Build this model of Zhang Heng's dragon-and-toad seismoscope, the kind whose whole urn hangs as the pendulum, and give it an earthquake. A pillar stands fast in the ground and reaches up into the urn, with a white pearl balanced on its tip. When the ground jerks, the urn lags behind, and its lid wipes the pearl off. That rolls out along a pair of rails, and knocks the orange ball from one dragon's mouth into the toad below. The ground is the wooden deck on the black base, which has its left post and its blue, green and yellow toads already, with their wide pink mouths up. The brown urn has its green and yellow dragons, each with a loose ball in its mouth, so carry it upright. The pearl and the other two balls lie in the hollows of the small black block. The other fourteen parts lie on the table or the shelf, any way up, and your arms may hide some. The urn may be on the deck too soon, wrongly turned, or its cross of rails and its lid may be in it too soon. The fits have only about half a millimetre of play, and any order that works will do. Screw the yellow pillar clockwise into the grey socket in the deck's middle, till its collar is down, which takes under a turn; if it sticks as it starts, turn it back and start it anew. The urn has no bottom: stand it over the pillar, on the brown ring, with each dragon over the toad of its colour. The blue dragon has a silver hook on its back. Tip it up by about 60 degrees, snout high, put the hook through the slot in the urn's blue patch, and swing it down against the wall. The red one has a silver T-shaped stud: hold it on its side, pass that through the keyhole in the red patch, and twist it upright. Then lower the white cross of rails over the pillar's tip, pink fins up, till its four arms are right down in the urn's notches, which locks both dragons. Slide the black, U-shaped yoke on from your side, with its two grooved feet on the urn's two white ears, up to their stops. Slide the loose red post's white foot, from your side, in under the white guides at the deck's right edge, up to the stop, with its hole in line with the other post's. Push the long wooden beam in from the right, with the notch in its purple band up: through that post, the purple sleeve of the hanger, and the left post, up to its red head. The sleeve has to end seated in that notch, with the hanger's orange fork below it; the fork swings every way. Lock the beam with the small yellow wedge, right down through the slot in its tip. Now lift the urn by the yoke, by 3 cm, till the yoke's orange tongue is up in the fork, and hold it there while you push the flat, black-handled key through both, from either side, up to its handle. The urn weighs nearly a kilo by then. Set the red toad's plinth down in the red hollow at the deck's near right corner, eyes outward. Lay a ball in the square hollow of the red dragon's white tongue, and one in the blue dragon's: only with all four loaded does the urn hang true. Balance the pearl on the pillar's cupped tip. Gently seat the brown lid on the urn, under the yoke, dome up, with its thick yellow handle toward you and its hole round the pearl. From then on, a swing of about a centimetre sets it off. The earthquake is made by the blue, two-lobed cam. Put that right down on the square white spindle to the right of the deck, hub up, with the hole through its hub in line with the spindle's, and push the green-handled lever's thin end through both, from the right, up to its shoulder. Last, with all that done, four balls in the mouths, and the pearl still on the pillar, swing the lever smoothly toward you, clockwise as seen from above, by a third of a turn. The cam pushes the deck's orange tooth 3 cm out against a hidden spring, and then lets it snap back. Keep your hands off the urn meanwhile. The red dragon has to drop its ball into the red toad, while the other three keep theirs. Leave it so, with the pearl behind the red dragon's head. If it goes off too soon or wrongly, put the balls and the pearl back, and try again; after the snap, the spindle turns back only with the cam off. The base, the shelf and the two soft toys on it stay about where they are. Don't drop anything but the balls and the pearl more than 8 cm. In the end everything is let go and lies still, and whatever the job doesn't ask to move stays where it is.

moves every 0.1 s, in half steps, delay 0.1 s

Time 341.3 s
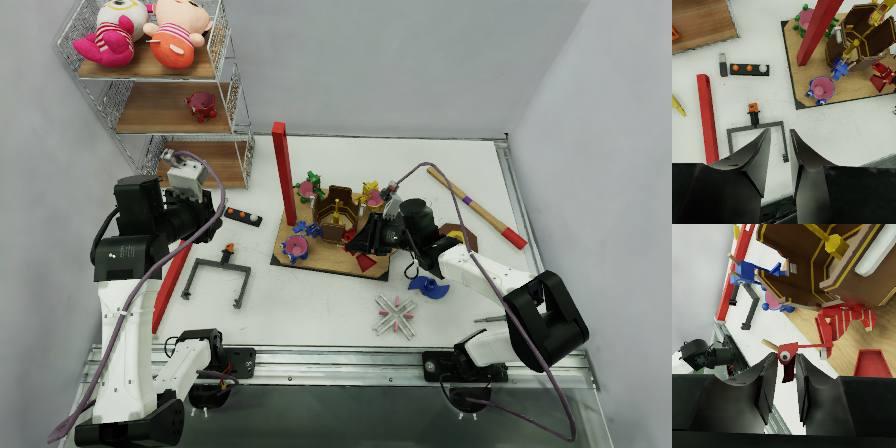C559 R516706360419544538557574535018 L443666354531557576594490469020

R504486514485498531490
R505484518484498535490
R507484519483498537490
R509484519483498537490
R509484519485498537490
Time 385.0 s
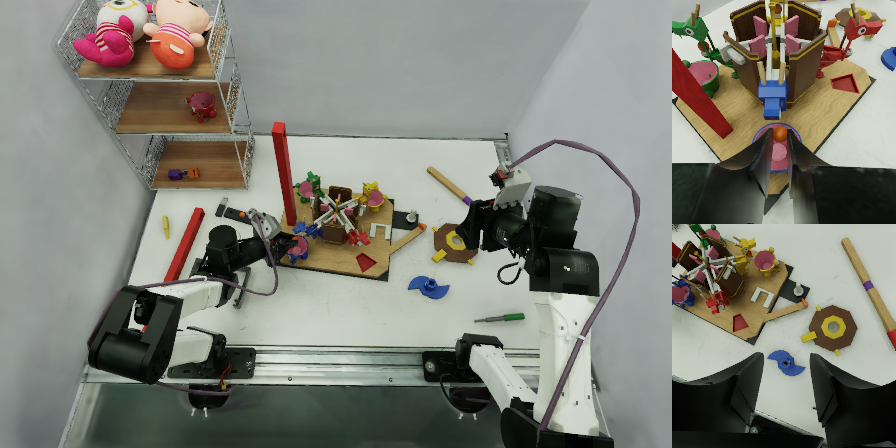C559 R576665351471556577595507530048 L482709365582515555556500417015

L498492514
L499492512
L499492512
L499492510
L498494506
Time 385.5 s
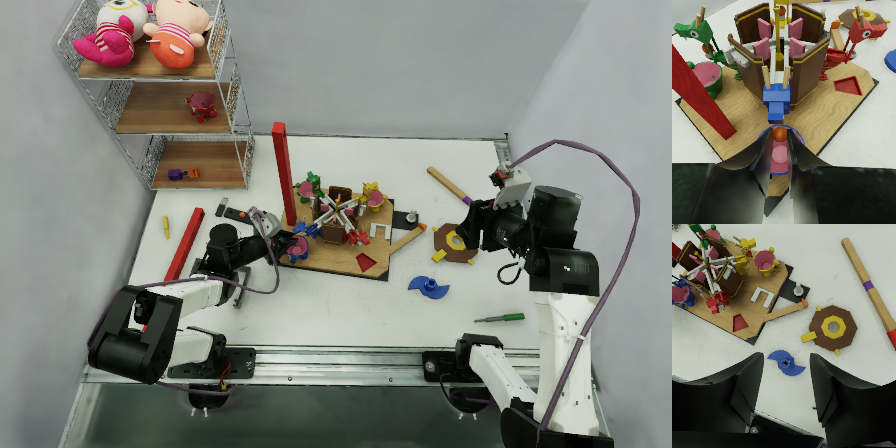C559 R576665351471556577595507530048 L482708367581516557558500418015

hold
hold
hold
L500494500
L500494500
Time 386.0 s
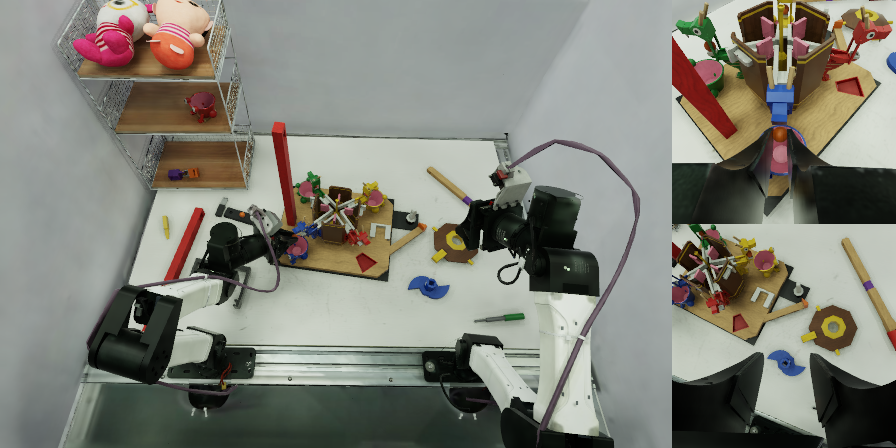C559 R576665351471556577595507530048 L481708367580517557558498419015

L500494500
L500494500
hold
hold
hold
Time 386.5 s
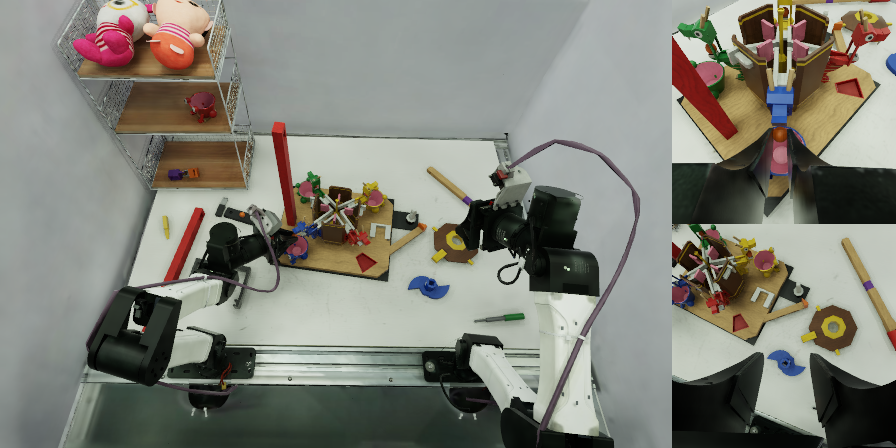C559 R576665351471556577595507530048 L481707367580516558558499419015

hold
L501500502
hold
L505500505
L508500508
L512500510
L516504511
L516506511
L515506513
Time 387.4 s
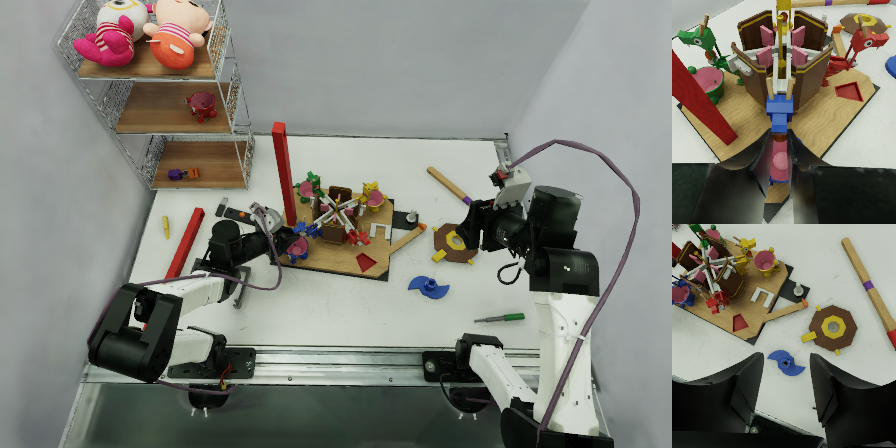C559 R576665351471556577595507530048 L483707368581516557558499418015

L515504515
L514500516
L513502514
L511502511
L506504508
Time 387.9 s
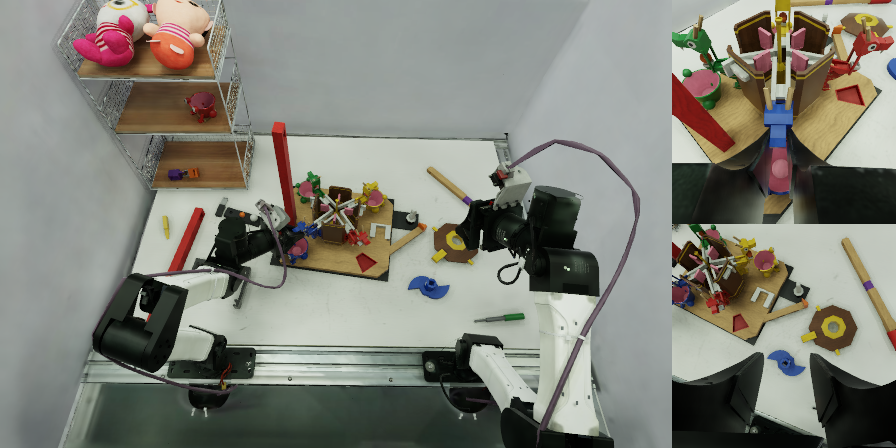C559 R576665351471556577595507530048 L486708370581517557558499418015

L505504505
L503502505
L503502505
L503502503
L501504502
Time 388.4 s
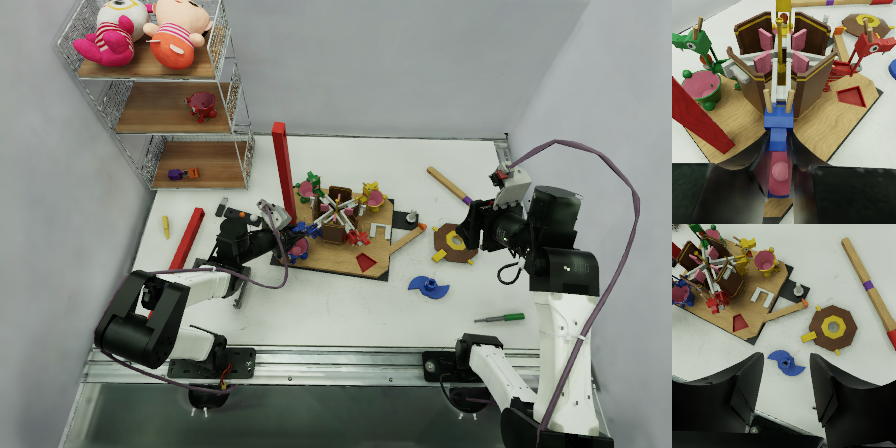C559 R576665351471556577595507530048 L486708370580516557558499419015

hold
hold
hold
hold
hold
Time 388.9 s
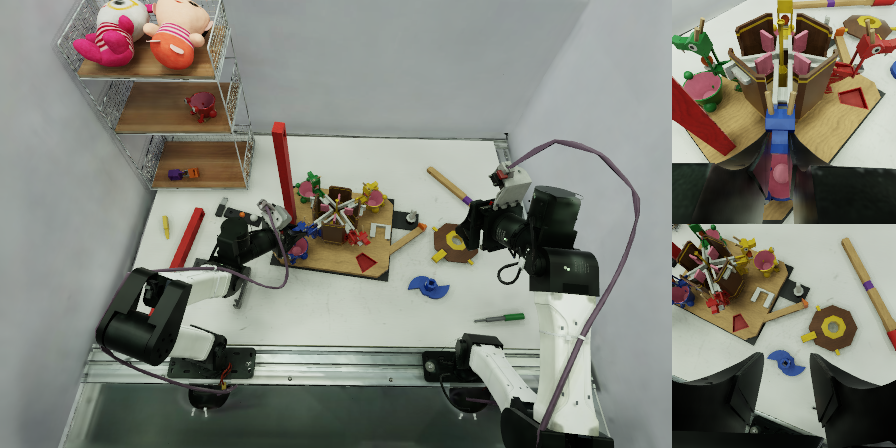C559 R576665351471556577595507530048 L486708371580516558558499419015

hold
L501504498
hold
L501502498
L501502498498500501514
L499502498498500501506
L497502495498502501505
L493504494
L482504482
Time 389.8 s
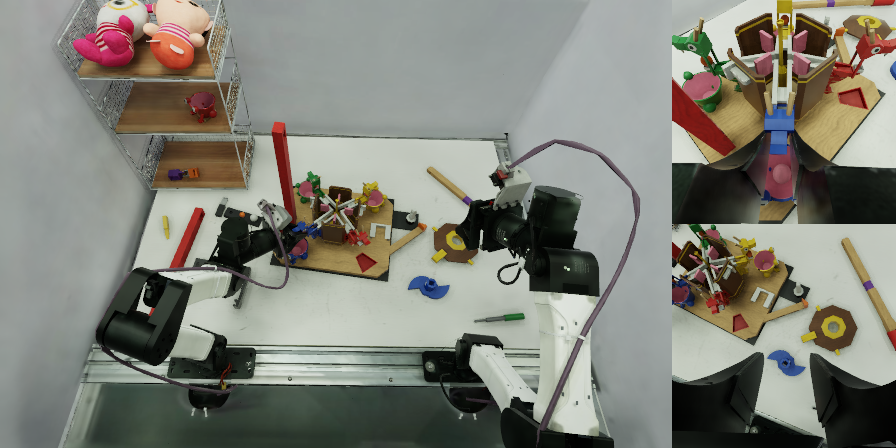C559 R576665351471556577595507530048 L487708370580516558558499419020

L471502471496506501500
L464504444490512499500
L457514425482518497500
L455530417473520494512
L453542416464520494512
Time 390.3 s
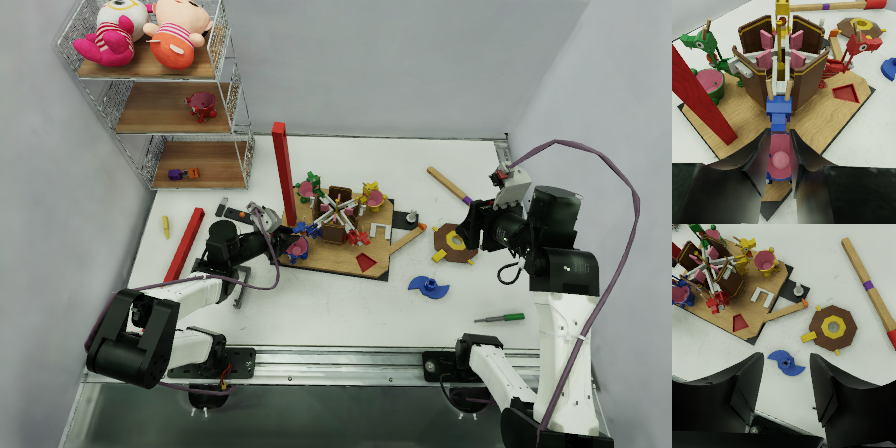C559 R576665351471556577595507530048 L480705365582514555556497417023

L435540457467506505509
L423532493475492516500
L405508536489482538500
L394482566502478559500
L383462569510480582500
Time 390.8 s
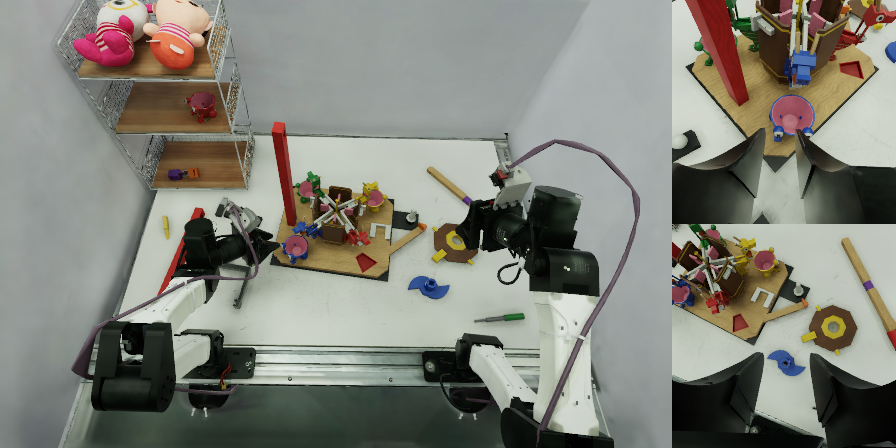C559 R576665351471556577595507530048 L465705368575527560563495423032

L370466557509482600500
L373482531498494616500
L376492513489504628500
L391510503476524630500
L406520494467542632500
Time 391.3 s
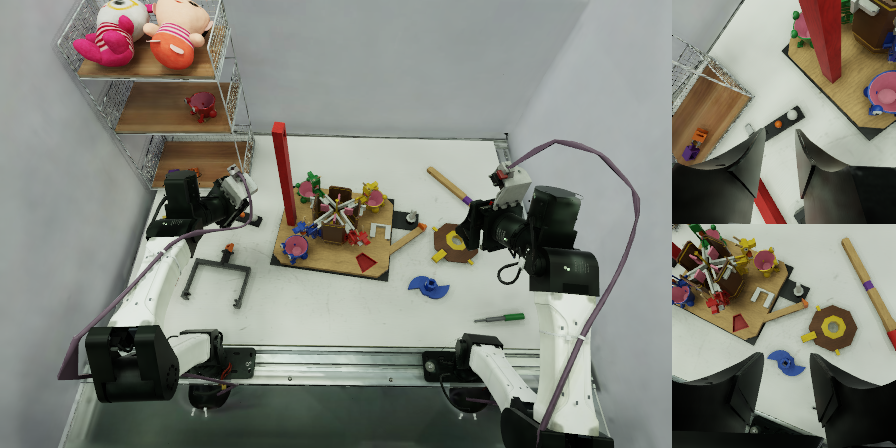C559 R576665351471556577595507530048 L445690382543557570556543429032

L427532492454560626500
L437538488445570622500
L446532485441582614500
L451524482437588607500
L466526486440586589500
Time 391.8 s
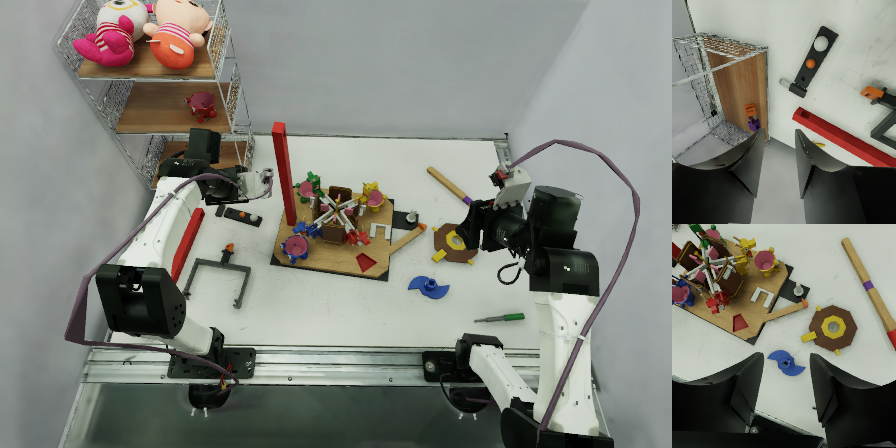C559 R576665351471556577595507530048 L437692390512591541492542409032

L481530495440582574500
L501558498447564547500
L513576504453548528500
L518592501459530511500
L522594502466518501500
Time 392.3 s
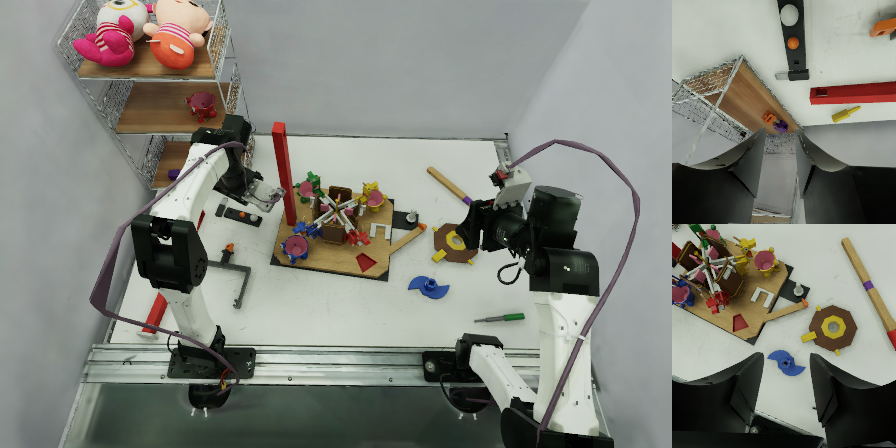C559 R576665351471556577595507530048 L439703396495599516453511413032

L519586497474512497500
L518578495481508495500
L511562489485506496500
L507556477485506496500
L504544472484506498500
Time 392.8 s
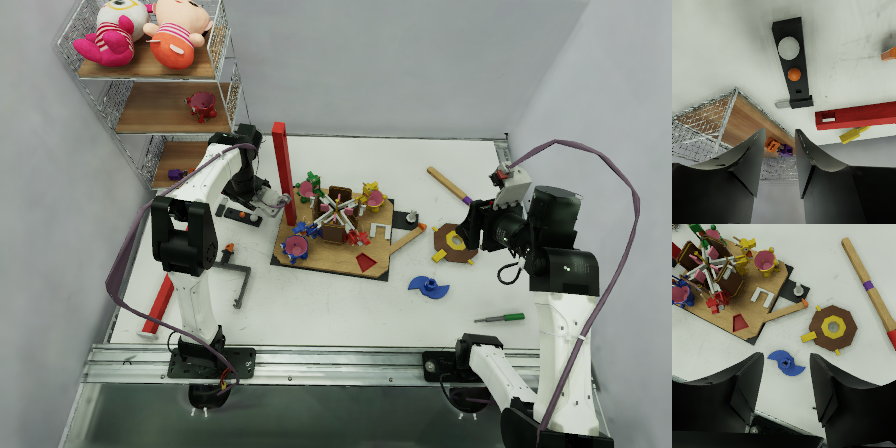C559 R576665351471556577595507530048 L440715399495599509451506413032

L504532470484506498500
L503522474487506496500
L504522472486506498500
L504522472484506498500
L502520469484506498500
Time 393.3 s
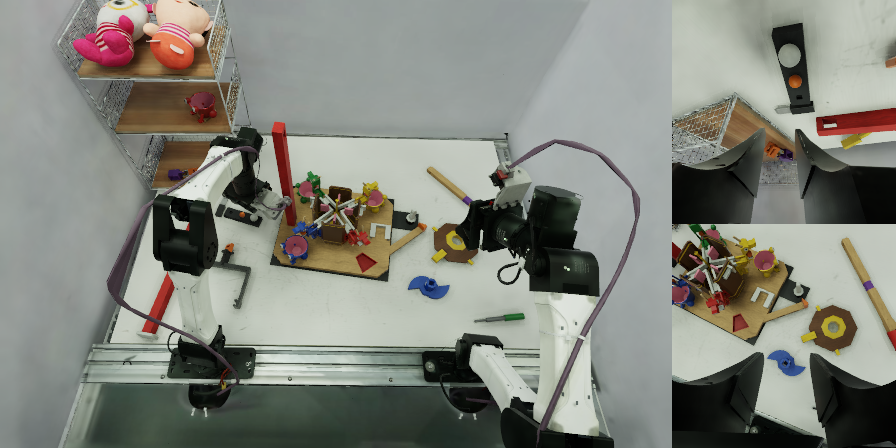C559 R576665351471556577595507530048 L441717399495599509451506413032

L502518471486506498500
L501514473486504498500
L500508479490502499500
L499502489
L497498497
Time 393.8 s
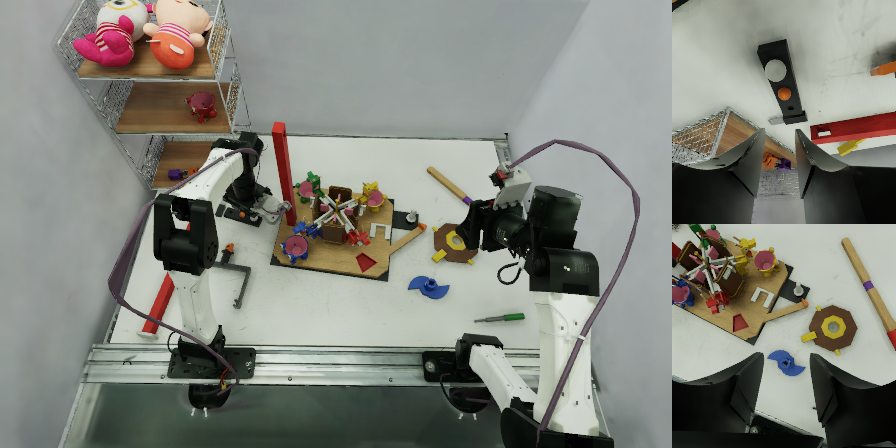C559 R576665351471556577595507530048 L441719395497600503448501414032

L498498499
hold
L497498503
L499498504
L499498504
L499498504
L499498504
L499498504
L499498504
L500502506
L500506508
L499524510504500499500
L498538514
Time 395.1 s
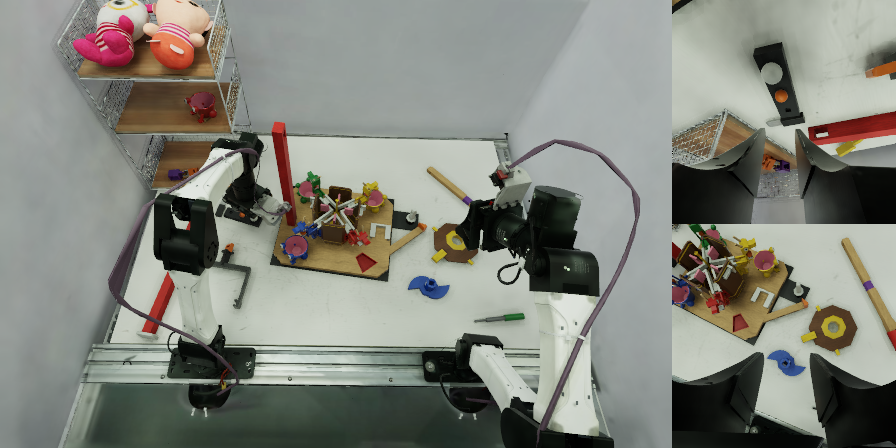C559 R576665351471556577595507530048 L441720395497600502448500415032

L499554512
L500564508
L498562508502502501500
L498554508
L497536510
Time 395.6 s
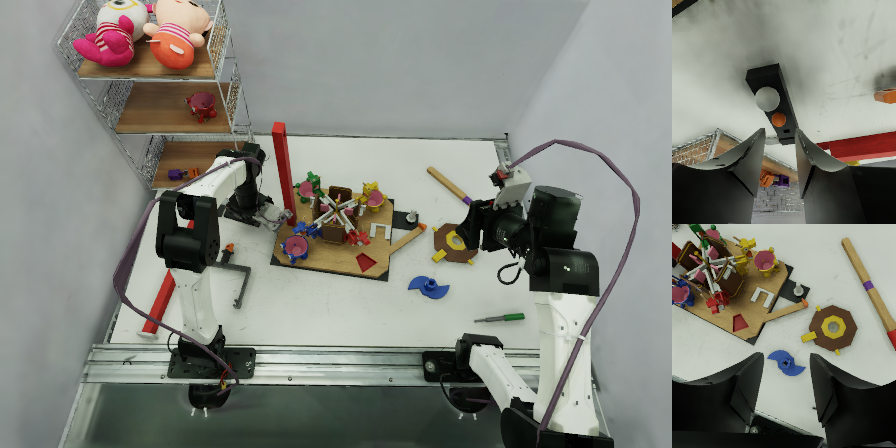C559 R576665351471556577595507530048 L441730394496600501448499415032

L496524507
L496512507
L496508507
L496506505
L497506503
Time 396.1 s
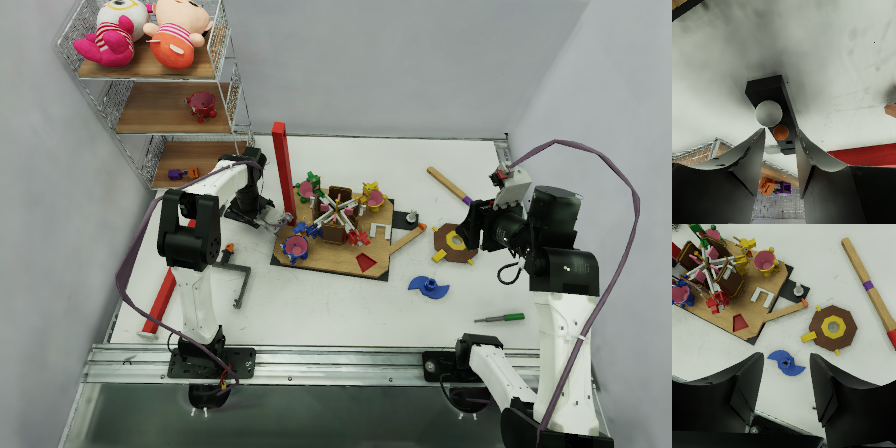C559 R576665351471556577595507530048 L441732395497600502448500415032

L496506501
L496506501
L496504501
L495502503
L497500503
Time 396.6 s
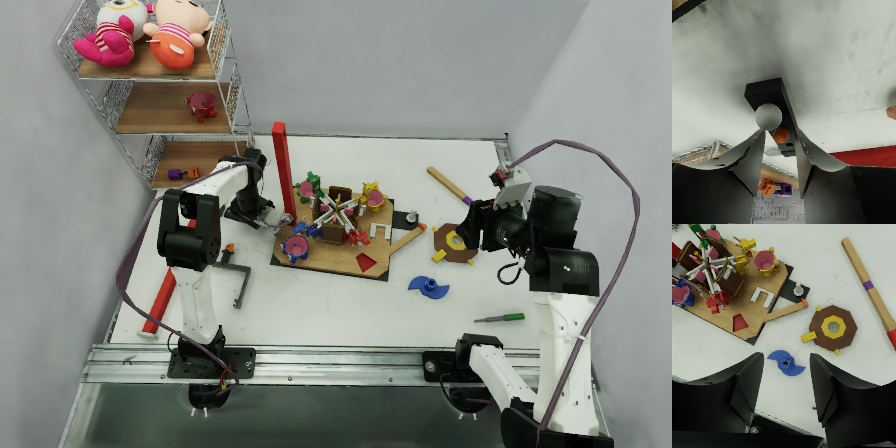C559 R576665351471556577595507530048 L441733395497600503447501415032

L496500501
hold
hold
L498498499498498499468
L500498500498498499468
